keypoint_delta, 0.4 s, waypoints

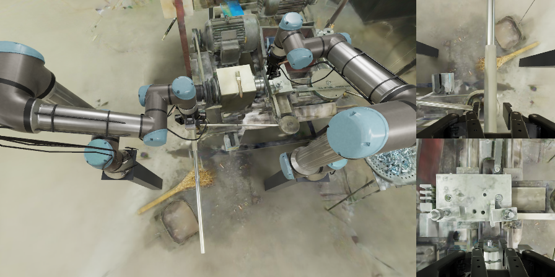R 292 860 650, 0 100 0, 15 0 -99, 26. L -89 891 400, 0 100 1, -100 0 -9, 40. Camera 1846, -2 94 34, 100 2 0

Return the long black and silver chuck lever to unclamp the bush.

R497525500500501495499501504 L499533500505500501496500500
